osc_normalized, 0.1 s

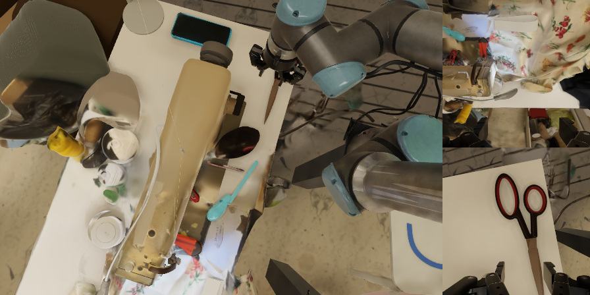R 329 -345 80, 0 0 -100, -98 18 0, 53. L 367 296 439, 49 -2 -87, 0 100 -2, 88. Camera 358 5 841, 5 -17 -98, -95 -30 0

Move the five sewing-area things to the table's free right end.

[-0.078, 0.155, -0.001, -0.012, -0.005, -0.038, -0.19, 0.000, 0.000, 0.000, 0.000, 0.000, 0.000, -1.00]
